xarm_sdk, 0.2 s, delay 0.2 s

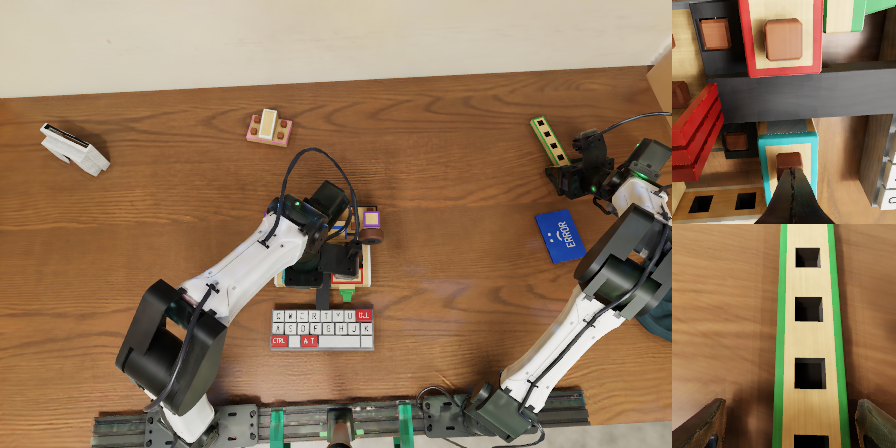R 498 -521 14, 68 21 -70, 28 -96 -2, 61. L 268 54 72, -4 3 -100, -100 6 4, 0. Camera 48 -5 911, 35 0 -94, -4 -100 -1
right.set_servo_cartesian([497.6, -520.8, 13.8, -178.0, -45.2, 14.9])
right.set_gripper_position(557)
left.set_servo_cartesian([268.5, 54.5, 72.4, 177.8, 1.5, -93.3])
left.set_gripper_position(0)

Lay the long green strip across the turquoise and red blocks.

right.set_servo_cartesian([501.5, -527.7, 16.5, -179.7, -44.8, 15.5])
right.set_gripper_position(556)
left.set_servo_cartesian([255.0, 64.1, 47.5, 173.2, 4.0, -93.2])
